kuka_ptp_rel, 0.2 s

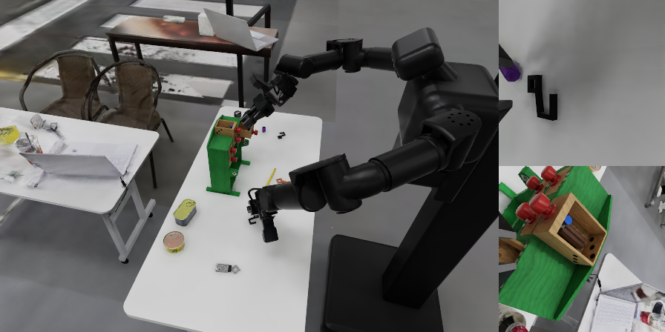R joints -67 -42 67 -94 -87 46 -24, 603 -93 264, 65 37 -66, 52 -85 3, 23. L joints -86 39 -133 -83 -102 -7 11, 498 157 45, 28 -50 -82, 88 48 0, 32. Camera 330 950 1042, 17 -70 -69, -97 -24 0

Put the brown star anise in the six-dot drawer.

R: PTP_REL {A1 -0.05, A2 0.71, A3 0.40, A4 1.45, A5 1.05, A6 -0.40, A7 1.11}
R: GRIP(0.0)
L: GRIP(32.3)
